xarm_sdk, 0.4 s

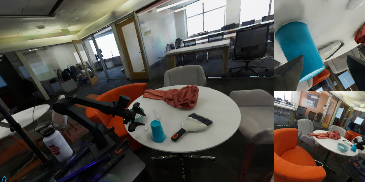R 274 -161 126, 63 -41 -66, 77 44 47, 58. Camera -70 -669 589, 53 76 -38, 73 -63 -25
arm.set_servo_cartesian([273.7, -161.0, 125.9, 144.6, 36.1, 97.0])
arm.set_gripper_position(577)

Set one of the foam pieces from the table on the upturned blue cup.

arm.set_servo_cartesian([284.8, -145.4, 115.7, 149.3, 21.2, 91.3])
arm.set_gripper_position(466)
